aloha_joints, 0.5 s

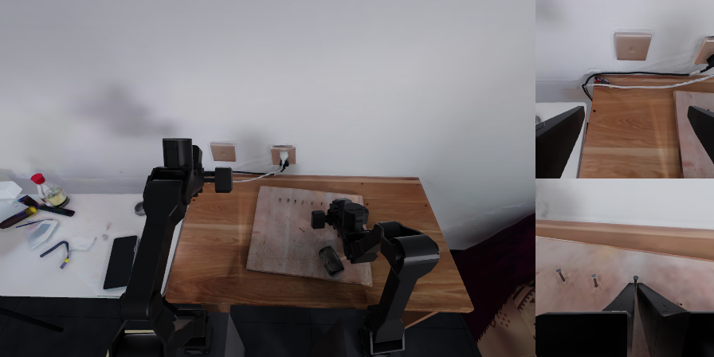R joints 8 108 28 55 0 0, 416 -175 29, 90 12 -43, 13 -99 -1, 2. L joints 1 69 73 -45 1 0, 348 235 276, 75 0 -66, 0 -100 0, 86. Camera -118 47 838, 63 1 -77, 2 -100 0
[0.022, 1.211, 1.275, -0.781, 0.014, 0.008, 1.00, 0.138, 1.880, 0.485, 0.953, 0.004, 0.007, 0.02]

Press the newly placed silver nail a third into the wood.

[0.022, 1.211, 1.275, -0.781, 0.014, 0.008, 1.00, 0.138, 1.789, 0.514, 0.824, 0.011, 0.012, 0.19]
